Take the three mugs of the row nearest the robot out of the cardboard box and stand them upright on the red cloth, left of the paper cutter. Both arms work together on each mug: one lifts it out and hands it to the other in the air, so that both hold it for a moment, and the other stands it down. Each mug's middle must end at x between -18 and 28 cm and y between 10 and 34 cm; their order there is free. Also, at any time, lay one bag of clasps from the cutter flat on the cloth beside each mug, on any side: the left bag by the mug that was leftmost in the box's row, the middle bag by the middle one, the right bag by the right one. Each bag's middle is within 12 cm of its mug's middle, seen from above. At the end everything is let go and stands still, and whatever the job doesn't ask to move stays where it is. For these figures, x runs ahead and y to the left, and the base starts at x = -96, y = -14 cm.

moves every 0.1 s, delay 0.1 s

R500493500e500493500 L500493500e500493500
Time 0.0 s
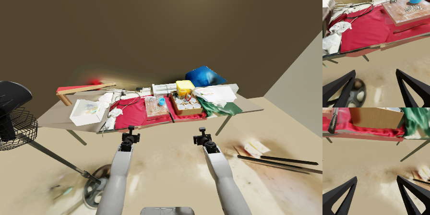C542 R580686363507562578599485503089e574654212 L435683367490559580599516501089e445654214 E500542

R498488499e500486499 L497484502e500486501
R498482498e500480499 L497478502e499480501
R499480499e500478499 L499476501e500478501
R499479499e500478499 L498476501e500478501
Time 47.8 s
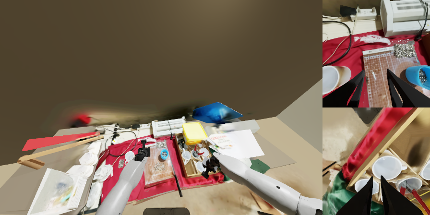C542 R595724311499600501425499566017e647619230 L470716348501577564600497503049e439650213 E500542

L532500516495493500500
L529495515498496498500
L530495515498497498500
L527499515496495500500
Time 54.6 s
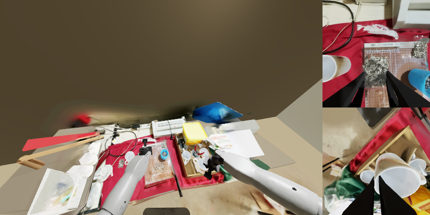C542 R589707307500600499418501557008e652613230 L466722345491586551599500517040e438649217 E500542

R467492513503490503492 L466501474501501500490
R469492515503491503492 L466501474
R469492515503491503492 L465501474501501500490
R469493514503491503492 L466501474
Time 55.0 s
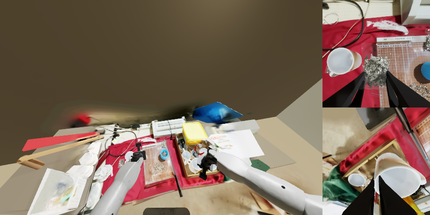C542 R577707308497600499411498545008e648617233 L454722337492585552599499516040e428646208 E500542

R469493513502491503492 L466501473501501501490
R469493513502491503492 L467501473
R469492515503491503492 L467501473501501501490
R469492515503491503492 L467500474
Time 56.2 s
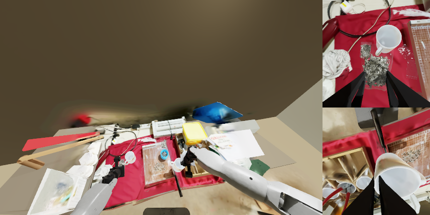C542 R546709313490600498401491508008e631628246 L418726310494583555599499511040e403630186 E500542

R467492512502491503492 L475525480493500500490e496496499
R467491513502491504492 L482529485492500500490e503503506
R467491513502491504492 L490533490491500499490
R470492513502492504492 L493531497492500499490
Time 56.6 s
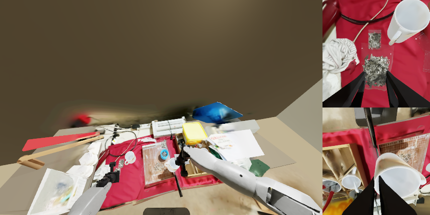C542 R534709315488599497401488494008e624629251 L410740303495590544599500511040e402630188 E500542

R478491512502495503492e492493520 L496518501495500499490
R481491510501496503492e496491521 L497513503496500500490
R483489513502496502492 L499514502496500499490
R486490516503497502492 L498514502496500500490
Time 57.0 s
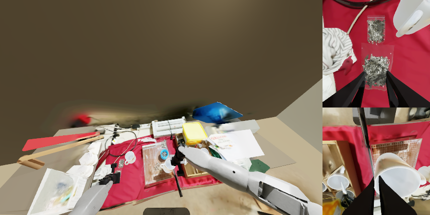C542 R528709316487599496402487488008e621629256 L409746303496592540599500511040e404633193 E500542

R484491510502497503492 L500512501496500500490
R485492506500497503492e498490517 L501510500497500499490
R488492506501497502492e500488519 L500507502
R491489513502498502492 L499506501498500500490
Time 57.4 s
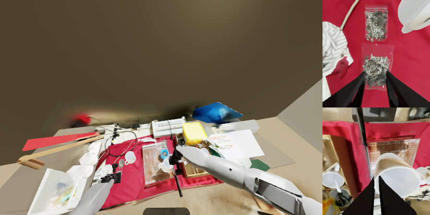C542 R524710314486599495403485483008e619628259 L409751303497594535599499511040e406634197 E500542

R492487516503499502492 L499506500
R491490511 L500506501498500500490
R488491507501498503492e498490515 L500506500
R490492506e499490514 L500502501
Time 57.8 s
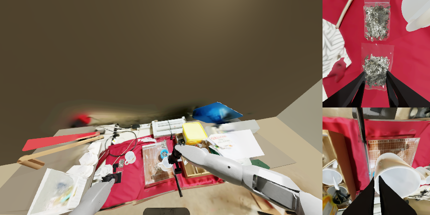C542 R522710316485599496403485480008e619626263 L409754303496594533599500511040e407635199 E500542

R495489511
R498489513
R497491509
R497492507
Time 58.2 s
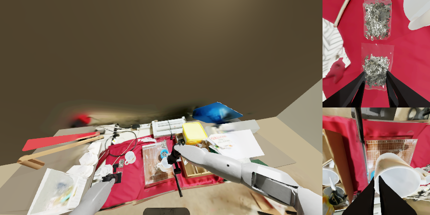C542 R522709317485599496403485480008e619625265 L409754303496594533599500511040e407636199 E500542

R497493506
R498494504
R499497501
R499498500
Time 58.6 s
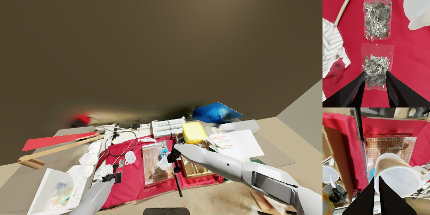C542 R521707319484599497403484480008e619625265 L409754303496594533599500511040e407636199 E500542

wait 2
L500499500499500499517
L500499500499500499517
L499499501500500500515
hold
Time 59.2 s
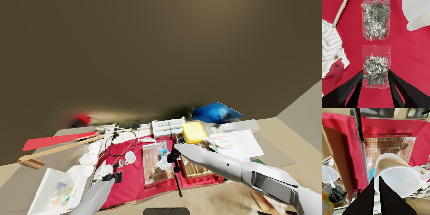C542 R521707319484599497403484480008e619625265 L410754303497595533599499511055e407636199 E500542

hold
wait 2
L500489499
L500479499
L502467499502502500500
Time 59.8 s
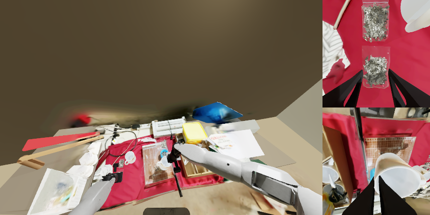C542 R521707319484599497403484480008e619625265 L411750304497594533599499510055e405634198 E500542

L499462496504504500500
L501458494507509500500
L503457493510513500500
L505458493511515499500
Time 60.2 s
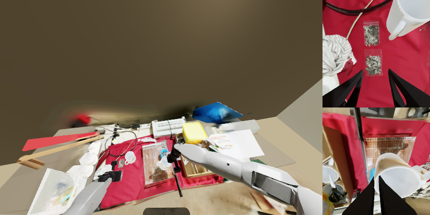C542 R521707319484599497403484480008e619625265 L412734304502591542600498500055e397626191 E500542

L505460493511515499500
L511465496510515499500
L518469497509516498500
L525475499508517497500
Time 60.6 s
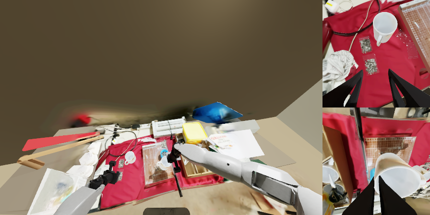C542 R521707319484599497403484480008e619625265 L417720304515583554598497479055e386615187 E500542

L529478500507517497500
L532484501505517497500e493492505
L535486503505517496500e497497507
L521491503504510498500
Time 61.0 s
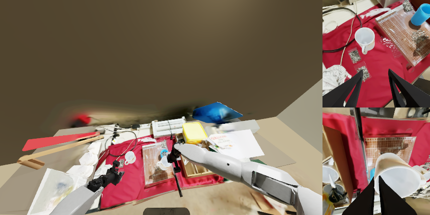C542 R521707319484599497403484480008e619625265 L431713304534577555589494454055e382611189 E500542

L523490506504510497500
L530490505504514497500
L522490508503511498500
L522490509504511497500
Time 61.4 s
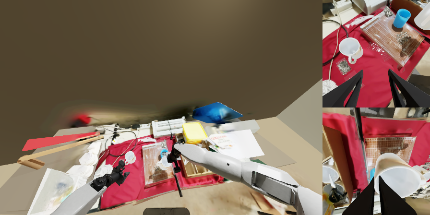C542 R521707319484599497403484480008e619625265 L440711305544573552581492442055e382612191 E500542

L530490507505514496500
L523491506504510498500
L522491507503510498500
L530490506504514496500
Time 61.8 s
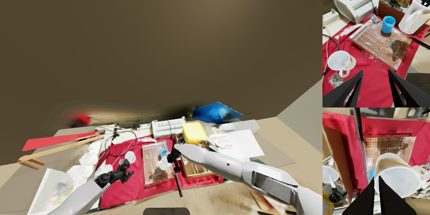C542 R521707319484599497403484480008e619625265 L449709306555569547570493429055e382614196 E500542

L524490508504510497500
L524490510504510497500
L531491505504514496500
L524492506504510497500
